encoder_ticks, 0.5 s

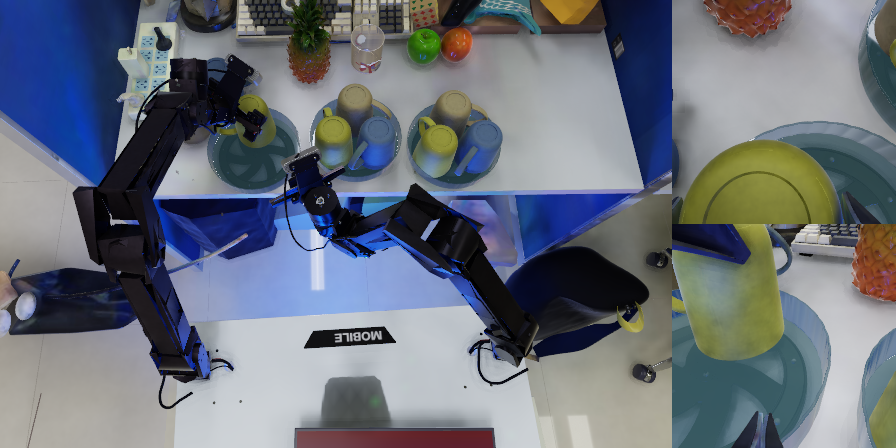R joints 53 132 63 57 28 6, 406 94 55, 89 40 -20, 41 -91 -1, 0. L joints -7 116 90 -27 22 28, 510 177 109, 49 -46 -74, -67 -74 2, 76. Camera -35 27 925, 32 -2 -95, -7 -100 0
2655,3546,2769,2702,2362,2111,0,1964,3369,3071,1743,2303,2372,76

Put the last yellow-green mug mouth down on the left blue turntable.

2654,3545,2766,2680,2355,2112,0,1966,3370,3072,1743,2303,2374,88
